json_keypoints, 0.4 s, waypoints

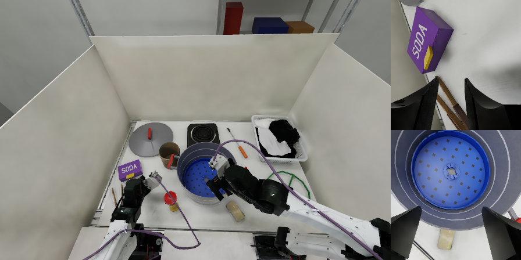R 202 -48 232, 62 49 -61, 71 -68 17, 86. L 230 357 78, 79 16 -59, -37 -64 -67, 34. Camera -75 35 873, 65 4 -76, 3 -100 -2
{"right": {"points": [128.1, -106.6, 306.2, 164.6, -11.8, 223.4, 239.7, -83.7, 241.4]}, "left": {"points": [135.3, 338.2, 148.8, 220.1, 339.5, 59.6, 240.3, 374.5, 95.9]}}

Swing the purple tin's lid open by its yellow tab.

{"right": {"points": [121.3, -57.0, 320.4, 140.0, 35.2, 229.1, 224.0, -26.7, 244.8]}, "left": {"points": [152.1, 349.7, 170.2, 235.3, 362.0, 80.5, 257.2, 390.1, 120.8]}}
